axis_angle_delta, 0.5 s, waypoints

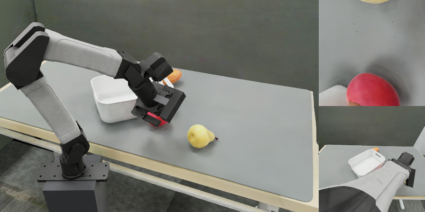R 194 -224 91, 43 -35 -83, -64 53 -55, 74. Camera -660 -248 666, 83 0 -56, 0 -100 -1

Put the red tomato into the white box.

position: 2.6 -2.0 -5.1; rotation: 0.77 0.30 -0.56 0.9
